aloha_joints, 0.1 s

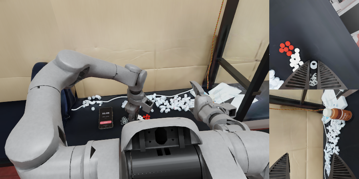R joints -128 18 9 -168 95 -19 -56, 430 -248 263, 93 0 -38, -38 1 -93, 119. L joints -14 10 124 -84 -26 30 -57, 512 20 20, 5 7 -100, -82 58 0, 18. Camera -186 49 856, 76 -5 -65, -8 -100 -3
[-0.237, 0.181, 2.169, -1.458, -0.462, 0.521, -0.987, 0.15, -2.227, 0.312, 0.154, -2.928, 1.659, -0.333, -0.979, 0.99]

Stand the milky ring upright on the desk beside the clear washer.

[-0.233, 0.181, 2.170, -1.459, -0.461, 0.520, -0.983, 0.12, -2.227, 0.312, 0.154, -2.928, 1.659, -0.333, -0.979, 0.99]
